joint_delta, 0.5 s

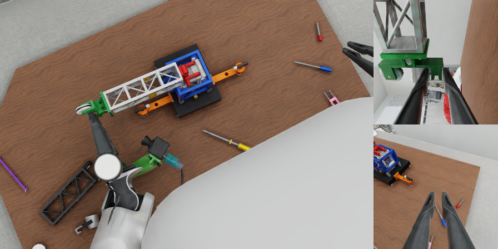R joints 25 -46 -20 -17 47 25 12, 243 -282 174, 85 37 -37, 40 -92 -1, 10. L joints -26 18 -52 28 63 29 34, 336 116 94, 100 -6 0, 0 1 -100, 19. Camera 151 45 817, 15 -8 -99, -45 -89 0

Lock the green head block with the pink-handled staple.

L524516496459514493520499
